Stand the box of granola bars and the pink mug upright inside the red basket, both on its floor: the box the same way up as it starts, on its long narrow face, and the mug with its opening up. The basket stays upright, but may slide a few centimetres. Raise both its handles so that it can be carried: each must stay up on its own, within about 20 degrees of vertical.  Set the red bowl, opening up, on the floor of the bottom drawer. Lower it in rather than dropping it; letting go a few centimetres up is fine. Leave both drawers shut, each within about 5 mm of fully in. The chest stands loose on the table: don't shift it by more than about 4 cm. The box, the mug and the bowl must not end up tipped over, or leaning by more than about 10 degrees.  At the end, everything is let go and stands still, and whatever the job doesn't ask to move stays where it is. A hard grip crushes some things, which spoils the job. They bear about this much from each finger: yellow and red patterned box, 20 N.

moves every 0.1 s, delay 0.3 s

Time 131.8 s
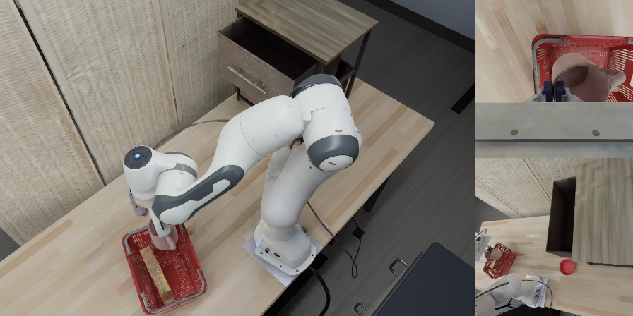C554 R439769388500600500459500591005e542657389

R497550500
R497551499
R497550499
R497547498
R498535499
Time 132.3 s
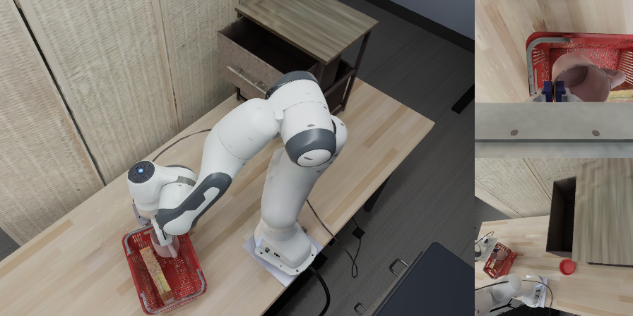C554 R438784388500600501459500591005e530656391

R499531499
R498526499
R498523499
R498521498
R498518498
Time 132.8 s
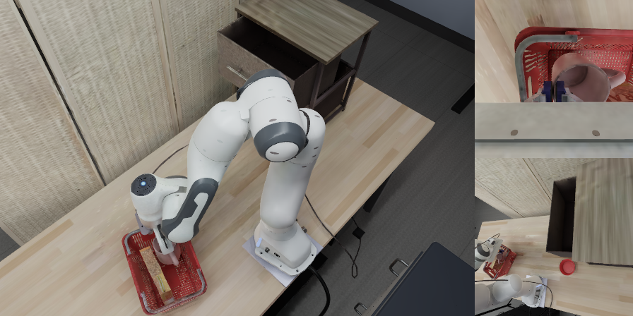C554 R437797388501600501459500591005e516658394

R498516499
R497515499
R498514500
R498514500
R498512501
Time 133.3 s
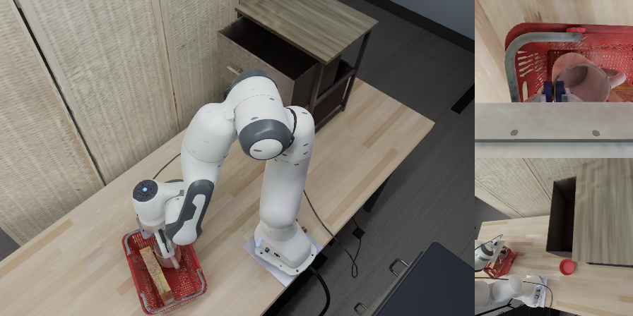C554 R437803387501600501458500591005e508659397

R498509502
R499506502
R499505502
R499504502
R500504502
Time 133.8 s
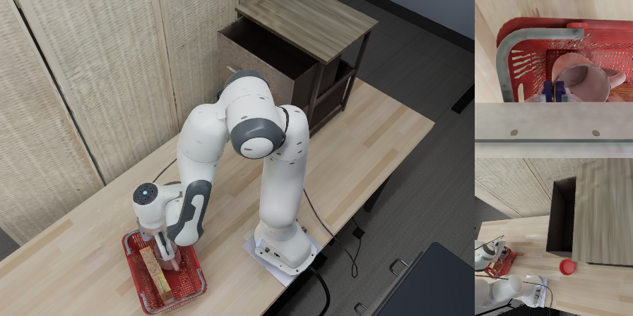C554 R437805387501600500459500591005e505660398

R500503502
R501502501
R501501499
hold
hold
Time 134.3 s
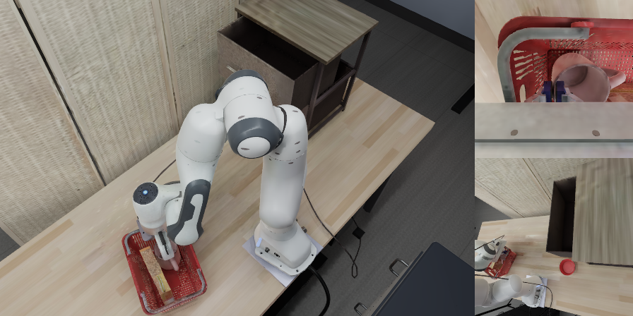C554 R436806388500600500459500591005e504661398

hold
R501499499500500500516
R500499500500500500516
R500499500500500500508
hold
hold
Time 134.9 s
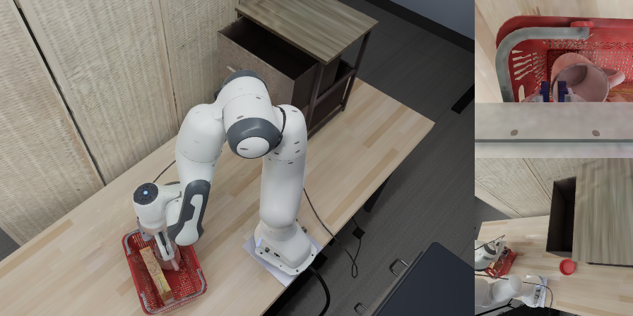C554 R436806387500600500459500591020e504660398

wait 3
R500479500
R500459500
R500440501
R501428502
R495440510501497500530
R489456516501497500530
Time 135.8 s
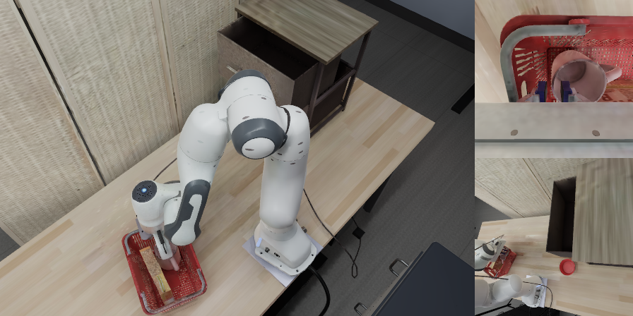C554 R435797387500600499461501592020e512659396

R492477514500497499516
R490498516499498498500
R489510516498498497500
R488515516499498497500
R489518513499497497500
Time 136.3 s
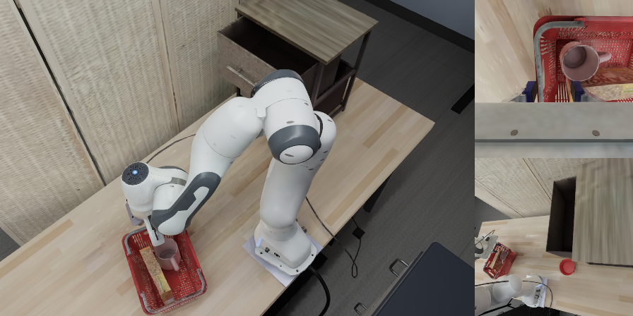C554 R431783390497600501460498592049e524656393

R490519509499497498500
R493519506499497498500
R494517505499497499500
R495516505500497499500
R495515506
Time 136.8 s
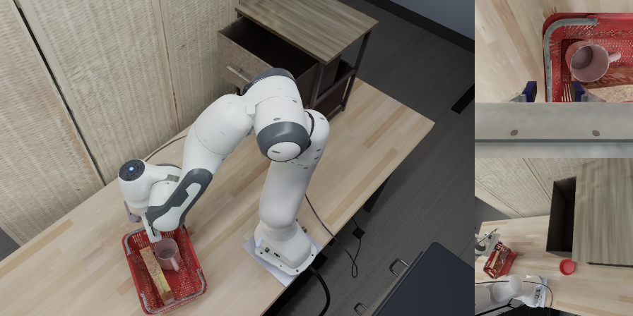C554 R429788393500600500461500592049e518657395

R496514506
R496512505
R496509505
R496507504
R496505504
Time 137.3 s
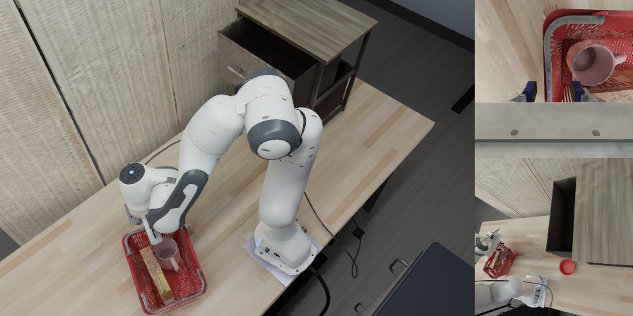C554 R429792393500600500459500591049e515658396

R496504505
R497504505
R497504505
R497504504
R498503501
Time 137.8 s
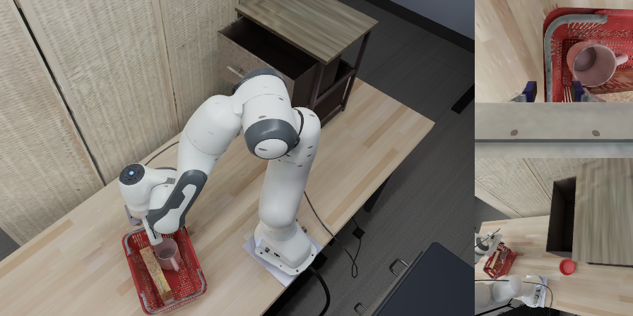C554 R429792394500600500459500591049e513658396

R499502499
R500501498
hold
hold
hold
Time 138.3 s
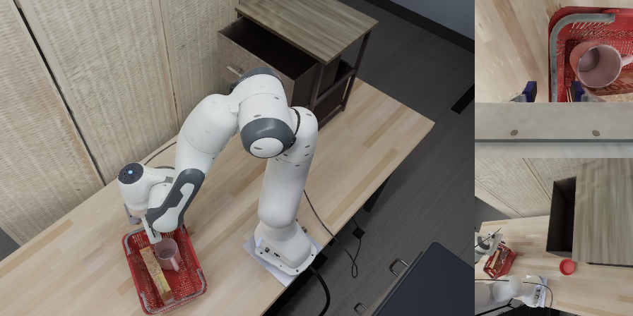C554 R428793395500600500458500591049e512658397

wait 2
R500499501500500500494
R500499500500500500494
R500499500500500500488
R500499500500500500488
R500499500500500500488
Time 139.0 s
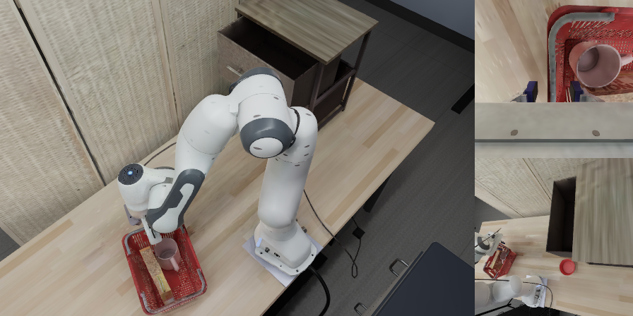C554 R428793395500600500458500591042e511658397

R501499500500500500488
R501499500500500500488
R501499500500500500488
R501499500500500500489
R501499500500500500491
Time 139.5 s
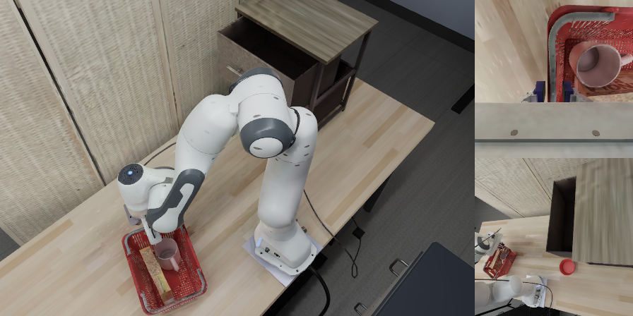C554 R428793395500600500458500591020e511658397

R501499500500500500494
R501499500500500500495
R501499500500500500495
R501499500500500500495
R501499500500500500504
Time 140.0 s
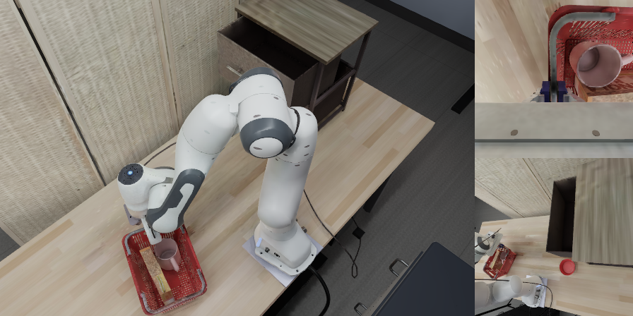C554 R428793395500600500458500591008e512658397

hold
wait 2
R501499500504500502500
R501498500507500504500
R501496500512500506500
R502495499515501508500
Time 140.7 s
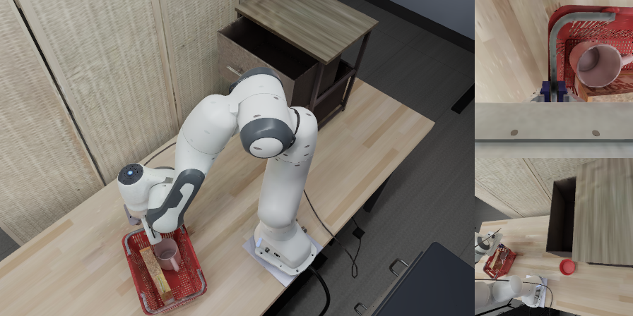C554 R428793395500600500458500591008e512658397

R503495498517502509500
R504495498517502509500
R504495498517502509500
R504495497517502509500
R504495497517502509500
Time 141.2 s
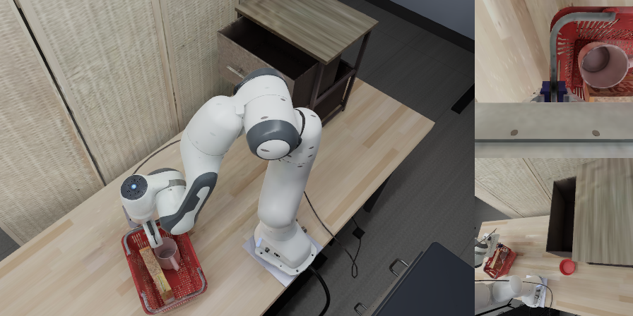C554 R427790395491598520457478588008e515658395

R505495497517502509500
R505495496517502509500
R505495496517502509500
R504497496515502508500
R503498496514502507500
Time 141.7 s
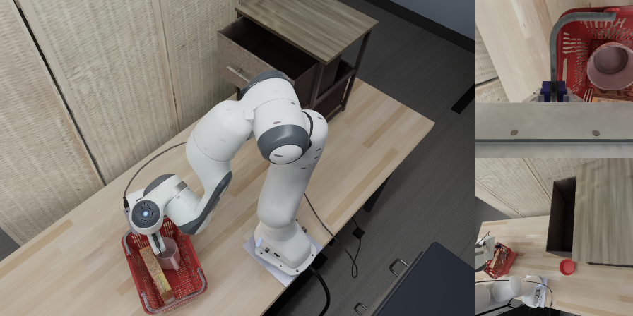C554 R428786394480589542461454580008e519657392

R502499496511501506500
R501500495510501505500
R501501495507501504500
R500502495505501503500
R499503495503500502500
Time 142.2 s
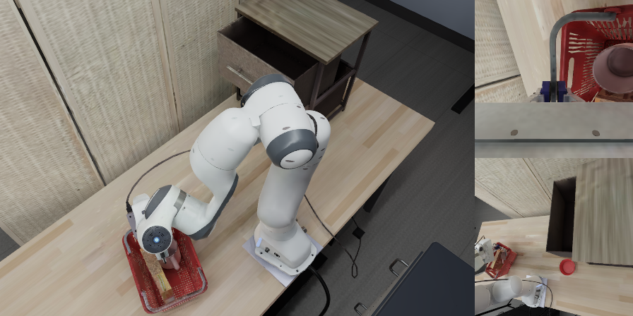C554 R429783393474578557467437570008e521657389

R498504494
R497504494500500501540
R497505494500500501540
R497505494500500501538
R497505494499500501518
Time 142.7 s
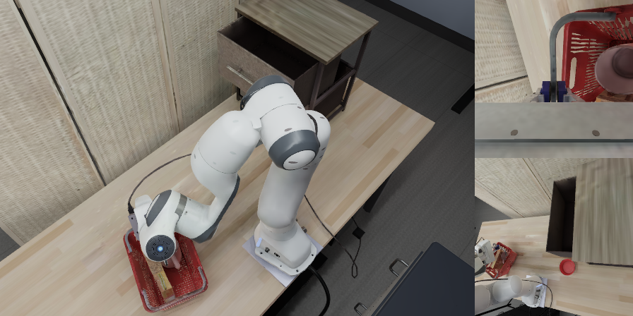C554 R430783394473574561468433567021e521657389

R497504495499500500506
R497503497
R498502499
hold
R499502502493500497500
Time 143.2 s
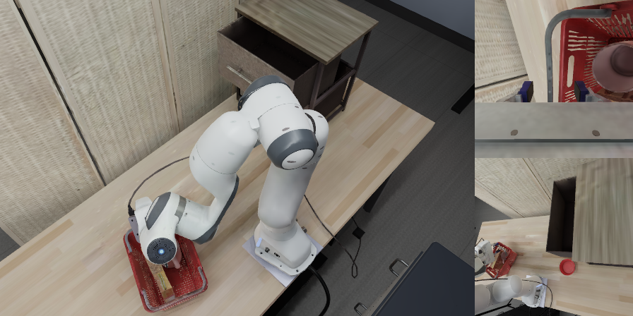C554 R429784392472574561469433567060e520657389

R499504504486500493500
R499507504479499490500
R500508504476499488500
R501508504474499488500
R503509503474498488500
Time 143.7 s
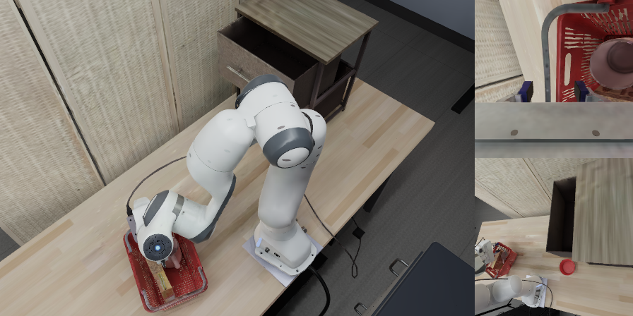C554 R428786392478583551466444576060e518657391

R503509501474498489500
R503510500474497490500
R503508497475497491500
R503507496476497492500
R503505493481498495500
